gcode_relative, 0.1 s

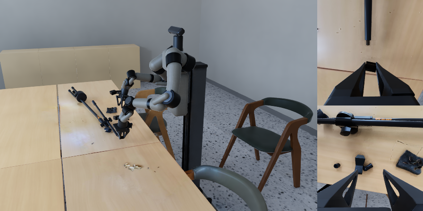R 339 -353 108, 31 7 -95, 22 -98 0, 65. L 417 52 48, 5 -23 -97, -98 -18 0, 26. Base. Camera 704 1616 832, -30 -89 -34, -95 32 0

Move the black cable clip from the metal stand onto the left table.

T1 G91 G1 X-0.9 Y13.9 Z-3.6 A-0.3 B0.8 C-0.3 S64.6
T2 G91 G1 X-6.7 Y13.5 Z0.3 A0.2 B0.0 C1.0 S21.0
